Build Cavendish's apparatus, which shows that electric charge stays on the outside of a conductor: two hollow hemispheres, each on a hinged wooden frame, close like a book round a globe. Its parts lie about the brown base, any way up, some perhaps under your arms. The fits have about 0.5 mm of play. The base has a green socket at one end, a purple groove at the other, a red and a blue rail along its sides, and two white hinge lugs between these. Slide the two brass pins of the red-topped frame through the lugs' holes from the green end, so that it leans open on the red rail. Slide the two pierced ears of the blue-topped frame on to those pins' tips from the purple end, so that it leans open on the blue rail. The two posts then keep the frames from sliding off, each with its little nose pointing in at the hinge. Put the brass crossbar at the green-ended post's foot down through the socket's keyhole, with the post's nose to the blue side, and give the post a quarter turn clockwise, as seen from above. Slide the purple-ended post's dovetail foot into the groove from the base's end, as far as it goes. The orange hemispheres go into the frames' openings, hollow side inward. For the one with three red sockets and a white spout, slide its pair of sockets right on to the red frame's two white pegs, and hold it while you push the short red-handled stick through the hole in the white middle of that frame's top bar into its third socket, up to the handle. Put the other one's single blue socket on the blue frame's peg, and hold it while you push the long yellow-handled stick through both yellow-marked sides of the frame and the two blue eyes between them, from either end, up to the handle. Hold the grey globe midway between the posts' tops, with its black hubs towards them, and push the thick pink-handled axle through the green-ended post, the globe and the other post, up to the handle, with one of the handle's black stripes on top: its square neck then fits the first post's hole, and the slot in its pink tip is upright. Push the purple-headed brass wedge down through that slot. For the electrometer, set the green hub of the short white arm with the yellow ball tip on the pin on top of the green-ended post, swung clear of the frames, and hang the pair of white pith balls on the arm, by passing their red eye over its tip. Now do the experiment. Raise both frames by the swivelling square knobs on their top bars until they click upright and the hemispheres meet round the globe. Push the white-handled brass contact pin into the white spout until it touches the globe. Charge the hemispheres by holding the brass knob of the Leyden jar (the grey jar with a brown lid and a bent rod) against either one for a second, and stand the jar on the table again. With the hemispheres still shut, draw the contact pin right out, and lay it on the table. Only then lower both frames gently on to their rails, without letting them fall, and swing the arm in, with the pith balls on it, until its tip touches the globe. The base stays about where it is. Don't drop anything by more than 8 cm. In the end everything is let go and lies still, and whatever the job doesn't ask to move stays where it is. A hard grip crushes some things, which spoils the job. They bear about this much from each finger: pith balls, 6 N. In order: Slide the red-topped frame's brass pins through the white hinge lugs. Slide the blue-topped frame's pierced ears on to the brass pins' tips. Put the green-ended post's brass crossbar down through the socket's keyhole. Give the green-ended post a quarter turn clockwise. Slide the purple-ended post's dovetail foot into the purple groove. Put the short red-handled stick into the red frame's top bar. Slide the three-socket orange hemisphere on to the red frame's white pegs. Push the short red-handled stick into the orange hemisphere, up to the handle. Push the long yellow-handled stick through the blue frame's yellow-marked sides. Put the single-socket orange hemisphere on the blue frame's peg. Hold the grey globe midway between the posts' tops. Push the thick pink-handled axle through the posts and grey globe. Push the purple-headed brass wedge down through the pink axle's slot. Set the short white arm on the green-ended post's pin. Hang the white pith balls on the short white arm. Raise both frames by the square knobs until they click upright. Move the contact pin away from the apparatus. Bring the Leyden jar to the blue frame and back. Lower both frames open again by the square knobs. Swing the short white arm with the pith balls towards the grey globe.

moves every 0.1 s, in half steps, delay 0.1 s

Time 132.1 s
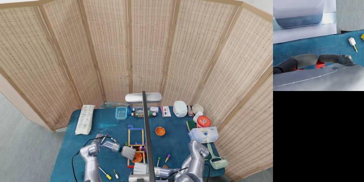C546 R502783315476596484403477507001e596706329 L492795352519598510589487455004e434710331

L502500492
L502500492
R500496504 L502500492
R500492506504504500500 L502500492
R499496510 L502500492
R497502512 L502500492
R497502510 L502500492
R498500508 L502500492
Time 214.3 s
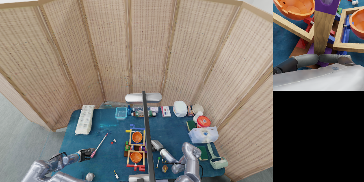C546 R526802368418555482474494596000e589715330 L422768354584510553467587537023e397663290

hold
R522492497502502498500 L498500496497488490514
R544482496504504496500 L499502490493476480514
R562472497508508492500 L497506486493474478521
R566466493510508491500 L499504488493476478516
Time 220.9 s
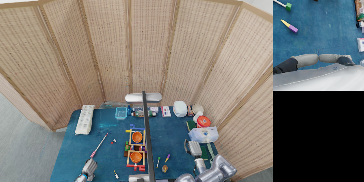C546 R596769361448575541502454589000e619700304 L413786325466593511553509584073e388685269

L495510490499472474500
L493508490499472474500
L493508490499472474500
L493510490499472474500
L495510488499472474500
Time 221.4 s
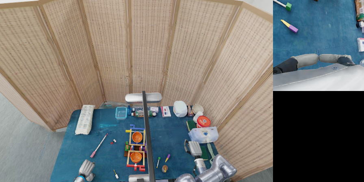C546 R596769361448575541502454589000e619700304 L412788322489599504531500595073e388688266

L493510488499472476500
L493510490499470474500
L495510490499470474500
L495510490501472474500
L495512488501472474500
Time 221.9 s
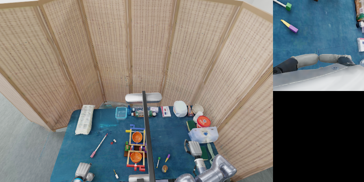C546 R596769361448575541502454589000e619700304 L411791319513599503505496600073e389691262

L491512488501470476500
L493512488503470474500
L493514490503470474500
L493514490503474478500
L495512490505476480500
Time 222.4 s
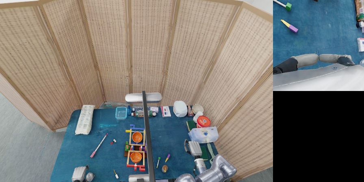C546 R596769361448575541502454589000e619700304 L410794316534593511478496598073e390695257

L496510492503480486500
L494510492503480486500
L496508494505478482500
L494510492503480484500
L496506496500490492500
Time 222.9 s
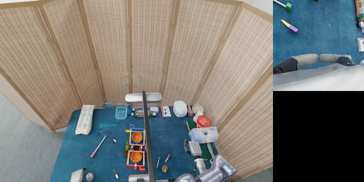C546 R596769361448575541502454589000e619700304 L409796314545587521460498592073e391699254

hold
hold
hold
L508518506
L518538509
L522536509
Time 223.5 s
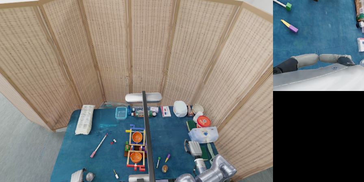C546 R596769361448575541502454589000e619700304 L410800314544587522459498591073e392702253

L514524507
L504510506502500500460
L502502504502500500460
L502500502500500500460
L502498502500500500460
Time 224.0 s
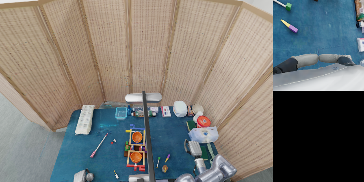C546 R596769361448575541502454589000e619700304 L412803315545587522459498591057e393706253

L502498502500500500460
L500498502500500500460
L500478502
L500454500
L500442500
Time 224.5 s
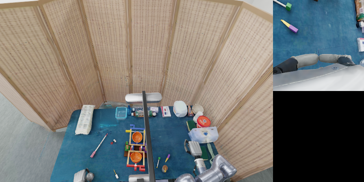C546 R596769361448575541502454589000e619700304 L412799315545587522459498591057e393704253

L498442500
L500466500
L500488498
L500500498
hold
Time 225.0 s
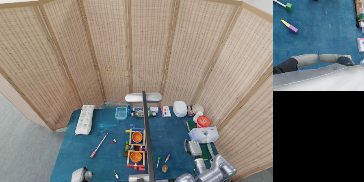C546 R596769361448575541502454589000e619699305 L412792315545587522459498591057e391696253

hold
R472494505494496504514 L521482511506506502490
R444488507487492511510 L543466524512512503490
R427486508485490515505 L554456533516514501490
R456492502490494509500 L533474520508508500490
R458492502490494507511 L533474520508506500490
R446490505487492511511 L543466526512510503490
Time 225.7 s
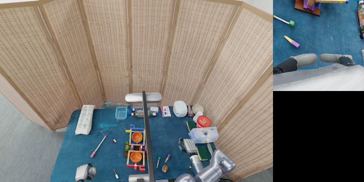C546 R582766362438573529501464593010e617692310 L422783322544586526469488594057e392697253

R430486506485490515508 L556456533516512501490
R458492504490494509500 L533474520510508501490
R456492506490494509512 L535472520508508498490
R444490507485492511512 L543464526512510501490
R427484508485488513508 L556454535516514501490
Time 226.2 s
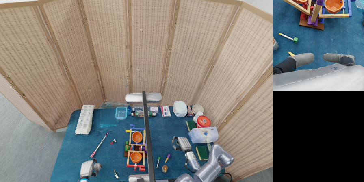C546 R569764364430569517498474597020e614686315 L432775327545584530477479595057e392699253

R458490506492494508500 L535472522510508501490
R456492504492494510513 L535472522510508501490
R444490505485492513513 L543466528512510503490
R428484506485488515508 L556456535516514501490
R456490506492494508500 L537472522510508499490
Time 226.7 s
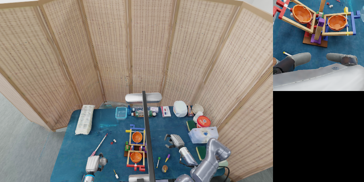C546 R555761365422562504493484598030e609679320 L442767334546582534487468594057e392704255

R456492504490494507513 L537476524510508501490
R444490505485492511513 L549472530512512503490
R428484506485488513508 L562464537516516501490
R456490504492494508500e490486505 L539478524510510499490
R456492504492494510513e490488505 L539482524510510501490
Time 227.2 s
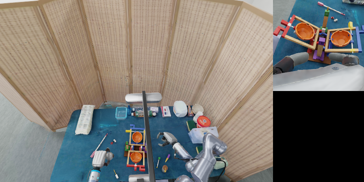C546 R542758366416554493488494599041e603673324 L453761341548579537497459591057e393711260

R444490505485492513513 L550482533514512503490
R430486506485488513508 L564478539518516501490
R456490506492492508500 L541488524512510501490
R458492504492494508513 L541490524512510503490
R444490507487492511513 L552492533514514503490
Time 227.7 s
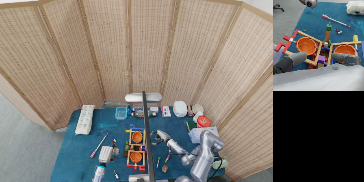C546 R528756368412544482482503598055e598670327 L465757348551576541508448585057e395718267

R428484506485488513508 L564488539516518501490
R456492504490492507500 L539494524510510503490
R456492504492494508513 L539494526512510503490
R442490505487492511513 L552494535514514503490
R430486504487490513508 L560492537516516503490
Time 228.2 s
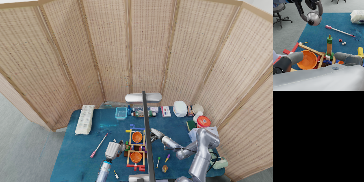C546 R516753369410533473475511596066e594668329 L476756355554572543518440578057e398724275

R456494502492492508500 L541494524512510501490
R464500496494496506508e492510508 L533494520510508501490
R464502494496496504508 L531494520510508503490
R464502492496496504505 L531494520508508502490
R472502495 L525496515506506500490
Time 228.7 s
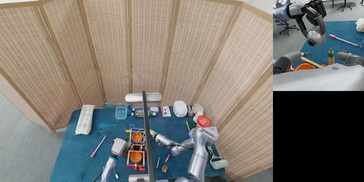C546 R506752369409527467470515594071e590670332 L486755361556569545525434571057e402729283

R478502495 L521496513506504500490
R480500495498500502500 L517498511506504500490
R482502495 L516496509
R484502495498498502500 L512498509504504502490
R484500495 L514498509
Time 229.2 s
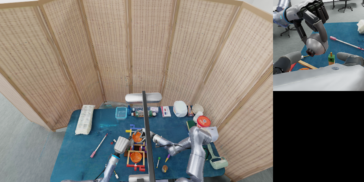C546 R502753368409525467470516594071e587671334 L490754363558568546528431567057e404730287

R484500497 L514498509504504500490
R488500497 L510498505
R494500498 L504498502
hold
hold
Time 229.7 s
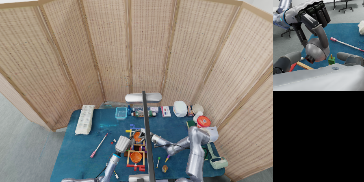C546 R500753368409525466469516594071e585671335 L491754364558567545529430566057e405730288

hold
R490504494
R483506489
R483508487
R486508491
R488506493
R488506493
